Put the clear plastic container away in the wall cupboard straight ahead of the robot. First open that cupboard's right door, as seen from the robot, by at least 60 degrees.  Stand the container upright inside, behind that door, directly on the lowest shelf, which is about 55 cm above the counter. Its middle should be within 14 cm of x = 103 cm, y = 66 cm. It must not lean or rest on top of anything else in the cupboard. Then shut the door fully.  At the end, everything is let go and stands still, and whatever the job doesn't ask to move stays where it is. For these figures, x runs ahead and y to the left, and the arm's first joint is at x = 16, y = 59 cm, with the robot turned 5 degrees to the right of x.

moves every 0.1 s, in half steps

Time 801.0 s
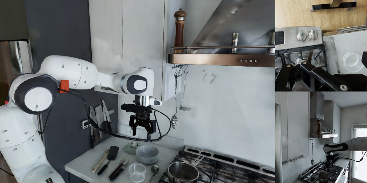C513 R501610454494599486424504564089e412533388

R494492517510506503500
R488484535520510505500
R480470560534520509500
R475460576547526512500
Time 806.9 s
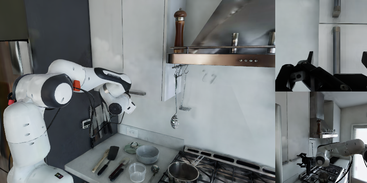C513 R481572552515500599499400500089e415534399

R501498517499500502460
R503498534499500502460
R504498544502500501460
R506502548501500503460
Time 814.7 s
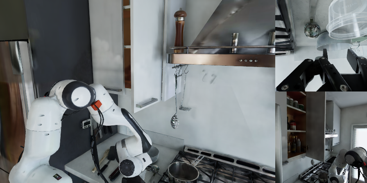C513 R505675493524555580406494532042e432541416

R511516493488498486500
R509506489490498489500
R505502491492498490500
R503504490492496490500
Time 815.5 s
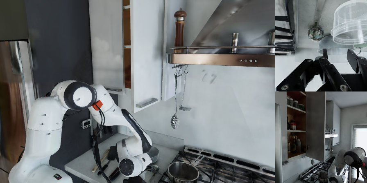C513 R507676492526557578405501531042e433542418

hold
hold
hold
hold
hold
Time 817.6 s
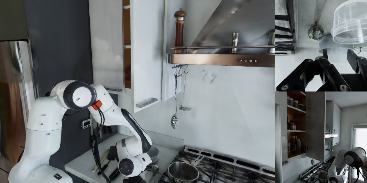C513 R506676492526557578405501531042e432542418

R510534534
R514546546
R517548541
R518554539
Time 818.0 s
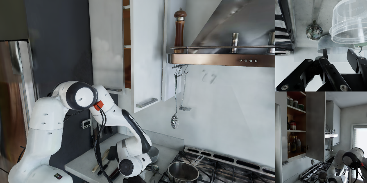C513 R507678496526556579405499532042e433544421

R520556536
R520554533
R519550530e511540563
R516546528e506538560
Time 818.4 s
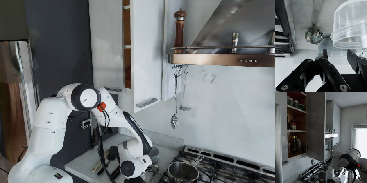C513 R508682499526556579405500532042e435547426

R515544525
R514540523
R517540522
R517536518
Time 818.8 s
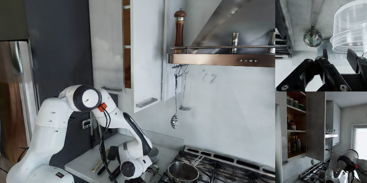C513 R508685501526556579405500531042e435549430

R517532515
R514528511e500524535
R513524510e500522531
R510522511
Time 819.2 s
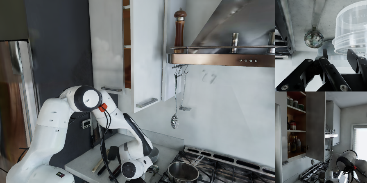C513 R509686502526556578405501531042e435551432

R508522510
R508520507
R507516504
R505510503
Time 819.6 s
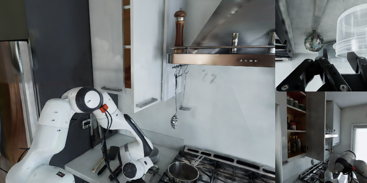C513 R510689503526557578405500531042e435552435

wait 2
R498494499
R497494498
R497494498
R497494498
R497494498
R497494498
R497494498
R497494498
R497494498
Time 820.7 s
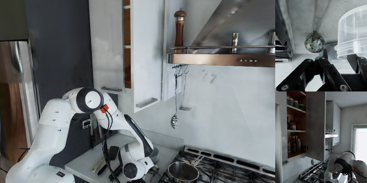C513 R510689503526557578405500531042e435553435

R497496498
R496496495
R496498495
R498500496
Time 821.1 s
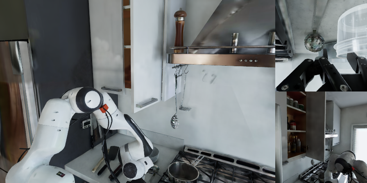C513 R510689503526557578405500531042e435553435

hold
hold
hold
hold
R502500501498500499460
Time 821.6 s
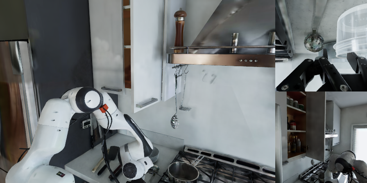C513 R510688503526557578405500531041e435553435

R502500501498500499460
R502500501498500499462
R502500501498500499471
R502500501498500499480
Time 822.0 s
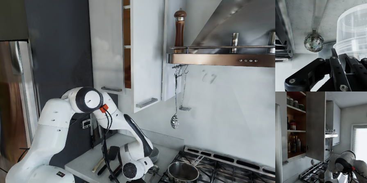C513 R510688503526557578405500531008e435553435

R502500501498500499489
hold
hold
hold
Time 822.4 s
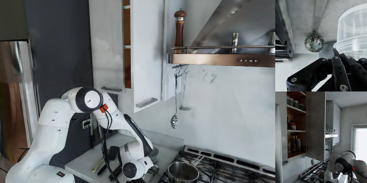C513 R510689503526557578405500531005e435552435

hold
hold
hold
hold
R491484495
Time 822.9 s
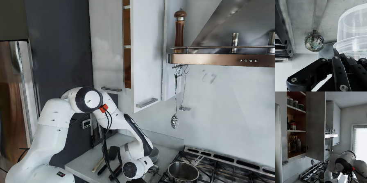C513 R510688503526557578405501531005e434552434

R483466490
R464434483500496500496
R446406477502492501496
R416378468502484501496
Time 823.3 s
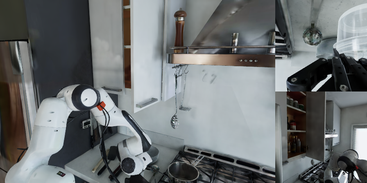C513 R507682502525558577405502530005e432547428

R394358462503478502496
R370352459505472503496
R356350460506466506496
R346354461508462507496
